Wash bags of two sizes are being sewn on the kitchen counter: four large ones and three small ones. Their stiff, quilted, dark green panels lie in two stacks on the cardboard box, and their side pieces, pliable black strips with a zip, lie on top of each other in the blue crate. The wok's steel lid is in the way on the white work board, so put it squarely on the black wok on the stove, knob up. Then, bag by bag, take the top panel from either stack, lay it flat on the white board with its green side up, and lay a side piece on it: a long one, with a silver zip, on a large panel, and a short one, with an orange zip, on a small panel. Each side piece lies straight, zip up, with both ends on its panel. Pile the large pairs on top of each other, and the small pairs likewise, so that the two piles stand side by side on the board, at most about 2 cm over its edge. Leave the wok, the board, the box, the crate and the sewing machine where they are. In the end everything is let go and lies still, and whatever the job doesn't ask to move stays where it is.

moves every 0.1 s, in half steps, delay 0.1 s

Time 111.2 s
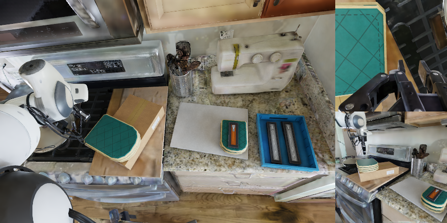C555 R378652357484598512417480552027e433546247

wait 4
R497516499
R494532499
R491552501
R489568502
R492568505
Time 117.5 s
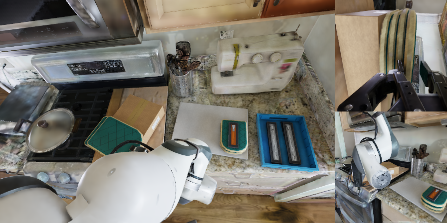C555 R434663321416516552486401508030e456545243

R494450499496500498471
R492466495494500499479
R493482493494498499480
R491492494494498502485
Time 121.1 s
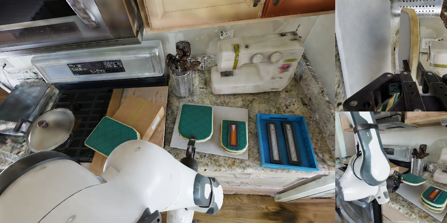C555 R497681338521524595509403522015e460550254

R505516508498502494490
R503514505
R504510502
R504504499
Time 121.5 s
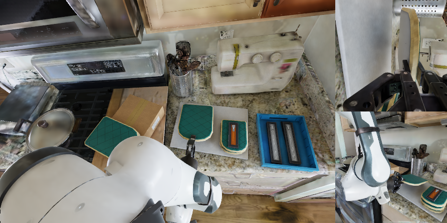C555 R498683339522524595506403523015e461551256

R506500498
R505496497
R503494498
R501494497
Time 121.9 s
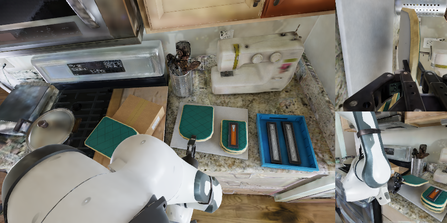C555 R498684339523524594506403523015e462552257

R497494499
R497494499
R497496499
R499496498
R499496498
R497512499499504498490
R497530502494510499490
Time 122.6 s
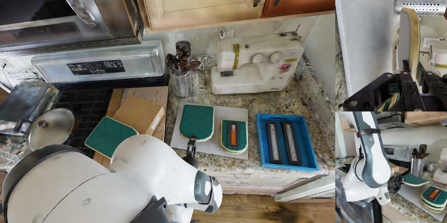C555 R498684339523524594506403523015e462552257

R497542502494510499490
R493554500494506499490
R493548500
R498538501
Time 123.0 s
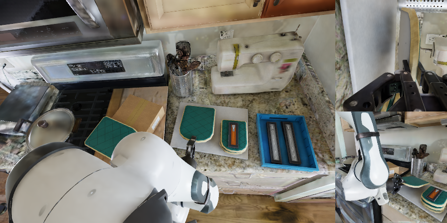C555 R498686339527525593506403524015e462553259

R501528504
R500518507
R500514507
R500514507
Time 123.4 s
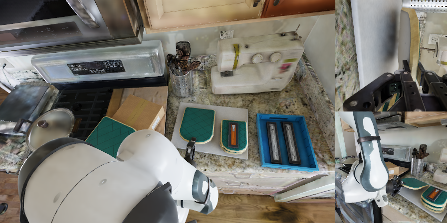C555 R498689339527525593506403525015e463554261

R499512506498500501514
R498508504
R499504503497500502515
R500498500496500501508e505494485
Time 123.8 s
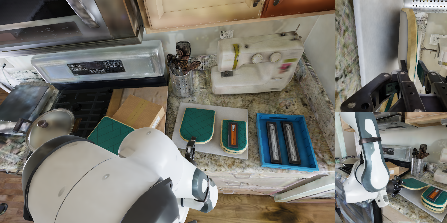C555 R498690339527526593506403525026e463555262

R502508499492502503500e507494486
R503520498486502504500
R508530497482502505505
R509536499480502506505
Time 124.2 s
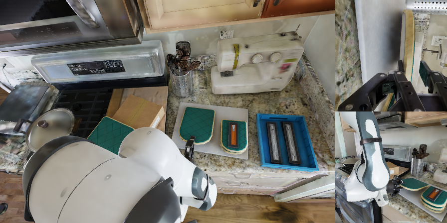C555 R497691340527528592507404527030e464555262

R508536497480502506506
R507534493480500506500
R506528487478500507500
R503522483478500507500
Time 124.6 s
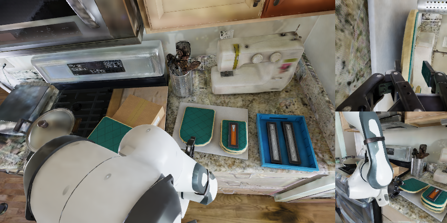C555 R497696340526536589509407535037e464555262

R499512472481500508505
R495504460483502506505
R491482453483498504505
R489468443482494502500
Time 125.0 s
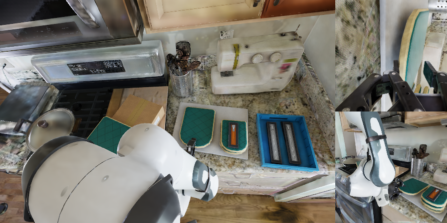C555 R498698339526543587510410542042e463555261

R488428441476482496500
R492390443472472490500
R520376451465464482500
R546376453460462479500
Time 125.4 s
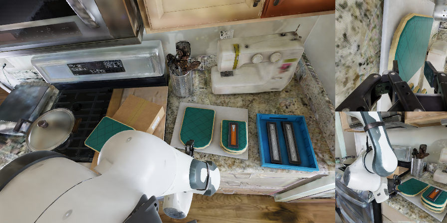C555 R495693335519553583503415553043e458549253

R575406458453462476507
R595438467448464474507
R608468472444468472509
R612488477445472474500
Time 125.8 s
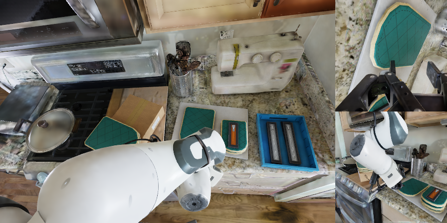C555 R503679331507568573480430568051e452544240

R592498483455482479500
R588502485459482481500
R574504485467488483500
R584500486466486481500
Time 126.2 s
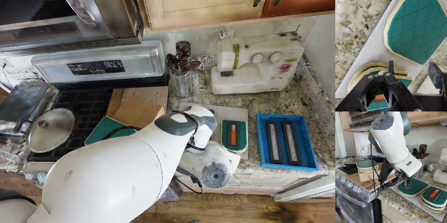C555 R513678330504582557462448577055e453545242

R581496485472488483500
R597492487471482481506
R588490488477486484506
R605488489471478481500
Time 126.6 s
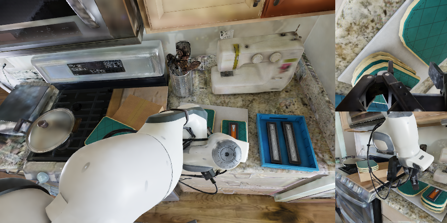C555 R520679330505589545450463578058e455546245

R622490490466468481500
R645490492462458482500
R665490493463452484500
R678494494466446484500
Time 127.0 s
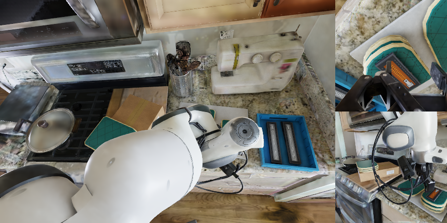C555 R533678329505595531433480571061e460548248

R686500496468440487500
R690508498472436490500
R697528498475438490500
R701546498477438491500
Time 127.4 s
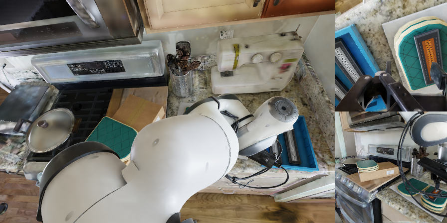C555 R554678328501598518414491550061e471555257

R687562497482448490500e623612553
R669570500486458490500e616614539
R634558501492470491500
R608538501496478493500
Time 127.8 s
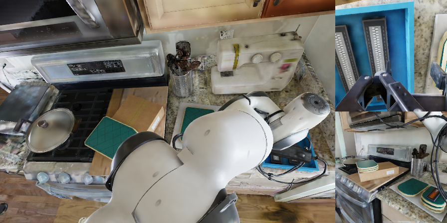C555 R576689328499599511404496528061e485568265

R576510503497486492500
R556490502498492494500
R540478500498494494500
R533472495498496494500
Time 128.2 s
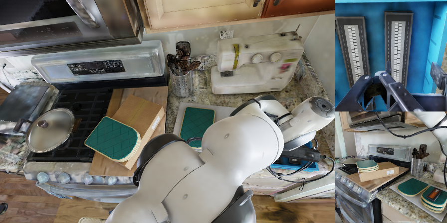C555 R583695329499599510402497521061e492577267

R532472491498498494500
R532476486498498494500
R526480488
R516486492
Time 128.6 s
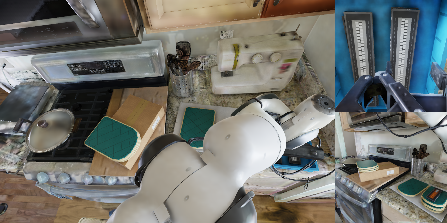C555 R586693329501600510402499520061e492577267

R505492497
R498496501
R494498502
R494500502
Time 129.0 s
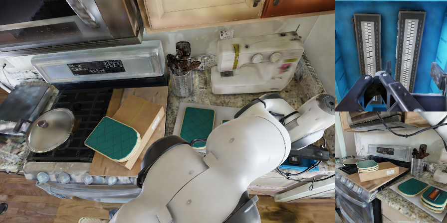C555 R588692328502600510402500519061e493577266

R494498499
R496498498
R496498498
R496498498
R496498498
R496498498
R496500498
R496500498
R496500498
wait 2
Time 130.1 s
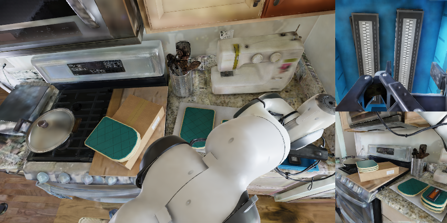C555 R587692328501600510402499520061e493577266

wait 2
R503500498
R503502498
R508516512
R509532525499502498500
R512552540
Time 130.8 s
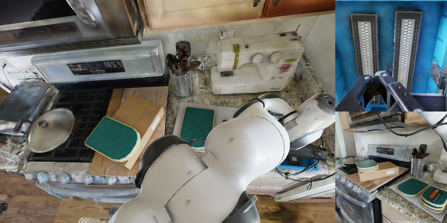C555 R587692328501600509402499520061e493577266

R518570550499504498500
R525572546
R528568536
R531548525
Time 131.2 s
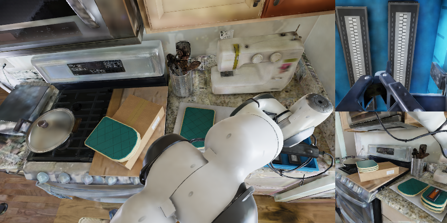C555 R585699332500600508402498521061e494581269

R529530519
R525516517
R524508515
R523508514
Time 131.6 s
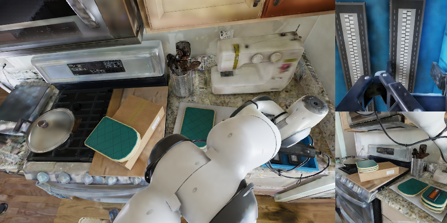C555 R586702333501600508402499521061e495584270

R519510511
R514512507
R508510505
R504504502
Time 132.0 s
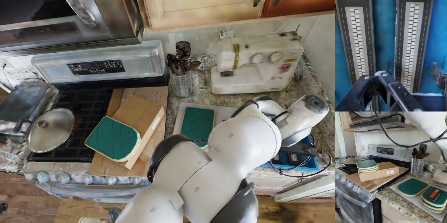C555 R589703334502600508402500521061e496586271

hold
R498496504
R495496503
R494496502
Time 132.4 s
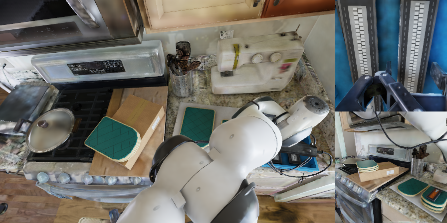C555 R590704334503600508402501522061e497587271

R494498502
R492498503
R494498502
R493498500
R494498499
R496498498
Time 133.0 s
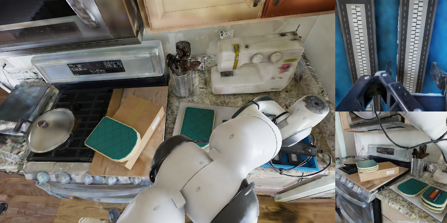C555 R589704335502600509402500522061e497587271

R496498498
R496498498501498502461
R496498498501498502461
R496498498500498500464
R498498497500498500474
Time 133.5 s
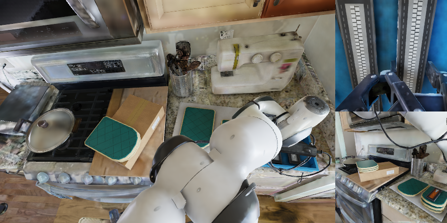C555 R589704335502600509402500522045e497587271

R496498498500498500481
R496498498500498500481
R496498498500498500481
R498498497
hold
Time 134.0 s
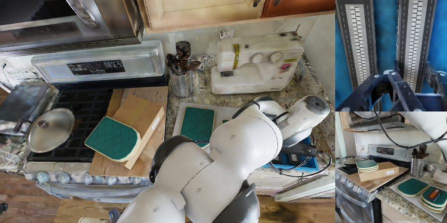C555 R589704335502600509402500522042e497587271

hold
hold
R500484500
R501466502
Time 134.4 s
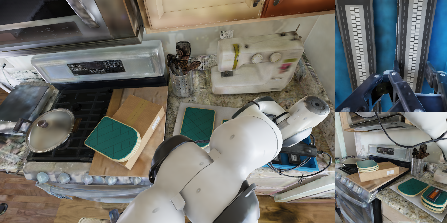C555 R589703335502600509402500521042e496586270

R500426500
R499394498
R497356495
R495330492
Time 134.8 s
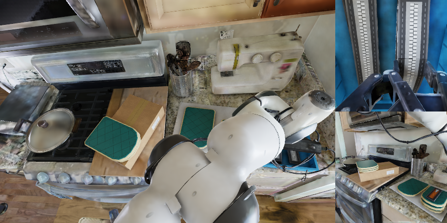C555 R589694336502599511402500521042e495582269

R452348496
R412376505493502500490
R365432512490504499490
R332474517489506498490
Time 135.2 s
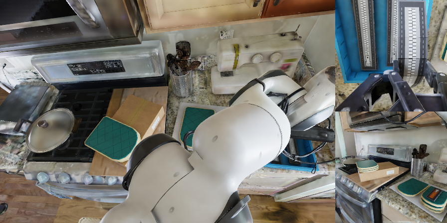C555 R583671339500599514402498519042e487571264

R317498516489508498490
R319506515491508494490
R324504512493508493490
R328498512495508492490
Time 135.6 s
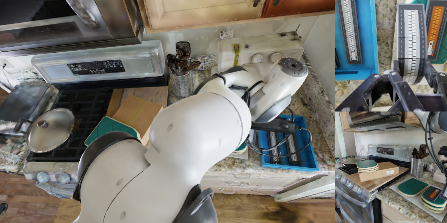C555 R555670345498599511402496520042e474560262

R330494513496508493490
R332492517497508492490
R336510519497508492490
R342526522499508491490
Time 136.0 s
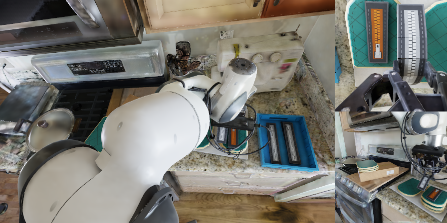C555 R527670350498600510402496521042e463553258

R369554519499508491490
R394574517500508493490
R434570512498506494490
R462560511498506494490
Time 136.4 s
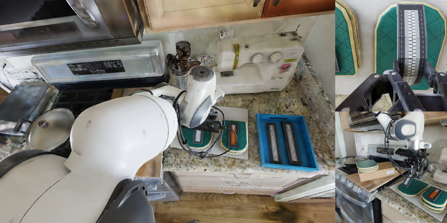C555 R504677352499600510402497522042e456551257

R492538513500506493490
R507522514500506493490
R514510515500506493490
R517506515500504493490
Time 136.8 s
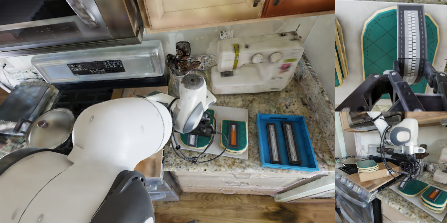C555 R499683352499600509403497522042e456551259

R517506515500504493490
R516506513498504494490
R513506513498504494490
R510504512
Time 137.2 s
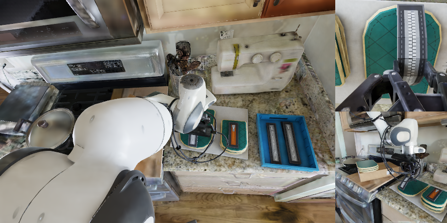C555 R500683352501600509403499523042e456551259

R508502512
R505502508
R505500504
hold
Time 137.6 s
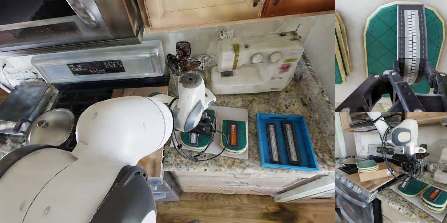C555 R501683354503600509403500524042e456552260

hold
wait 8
R503504515
R510510534499502503490
R513532549499504503490
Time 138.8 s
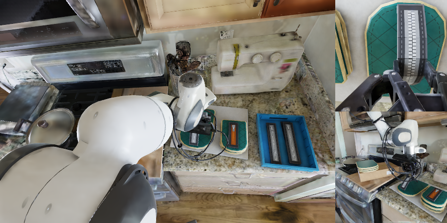C555 R501683355503600509403501524042e456553261

R517554558
R510578548
R504594536
R501588528
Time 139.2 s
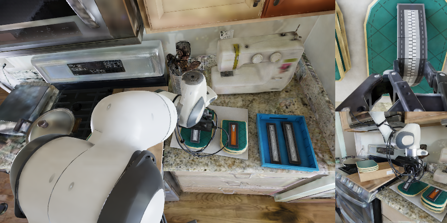C555 R504689359503600508403501525042e458557267

R498574523
R497546521506504501490
R495524522507504503490
R494508520507504503490
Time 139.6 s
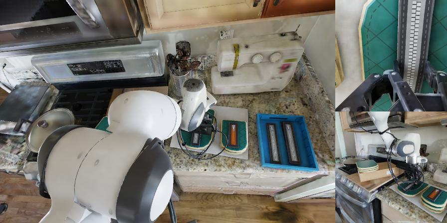C555 R504699360504600506403502525042e460562273

R493502519507504503490
R495502518505504504490
R494504516505504504490
R494504513505504504519
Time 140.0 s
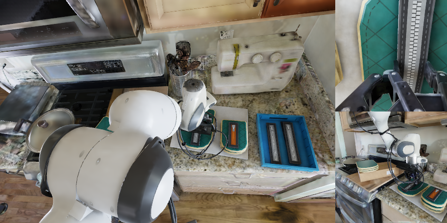C555 R504699361503600507403502525041e461562274

R497506509504502502519
R498506504501500502519
R501504502500500500511
hold
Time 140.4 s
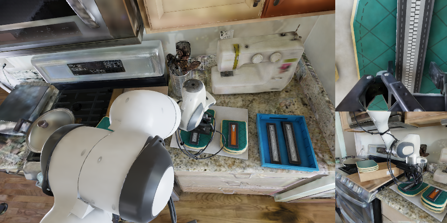C555 R503700362503600509404500526059e461563274

hold
hold
hold
hold
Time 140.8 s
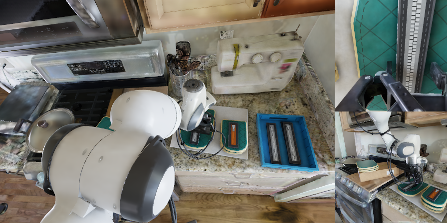C555 R504700363503600509404500527060e461563274

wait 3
R501480497
R501462497
R495422496501500502500
R490386492
R454358485506498513500
R420344480513498523500
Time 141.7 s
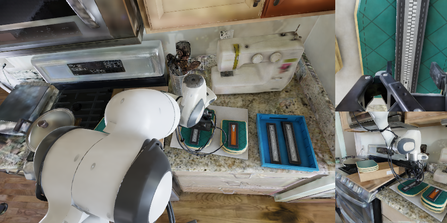C555 R504692365502599511404499527060e459560271

R382350472519498533500
R358362461523496540500
R342382455521496536500
R334398451519496533500
